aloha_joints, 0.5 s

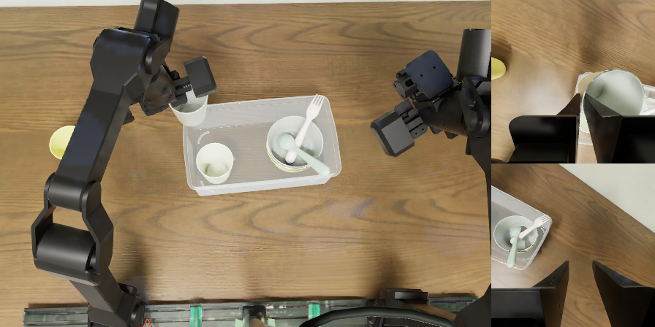R joints -2 82 90 -67 -4 -35, 342 -254 279, 53 5 -85, 49 -83 26, 29. L joints -13 106 104 -75 -1 -33, 382 165 202, 23 -3 -97, 32 -94 11, 2. Camera 31 30 888, 32 -1 -95, 0 -100 1
[-0.232, 1.844, 1.820, -1.315, -0.024, -0.573, 0.03, -0.039, 1.427, 1.579, -1.166, -0.073, -0.615, 0.33]

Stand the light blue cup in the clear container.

[-0.447, 1.923, 1.920, -1.332, 0.028, -0.392, 0.00, -0.039, 1.427, 1.579, -1.166, -0.073, -0.615, 0.34]
